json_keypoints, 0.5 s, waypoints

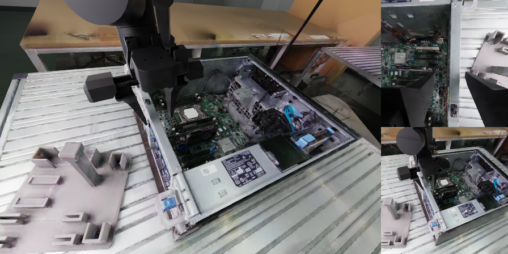R 474 95 181, 26 26 -93, 56 -82 -8, 48. Camera 678 157 398, -66 2 -75, -13 98 14
{"arm": {"points": [443.4, 64.1, 292.3, 455.1, 123.3, 183.2, 493.1, 67.4, 178.0]}}

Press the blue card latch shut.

{"arm": {"points": [435.1, 60.0, 329.6, 454.4, 121.2, 222.4, 493.8, 63.8, 219.4]}}
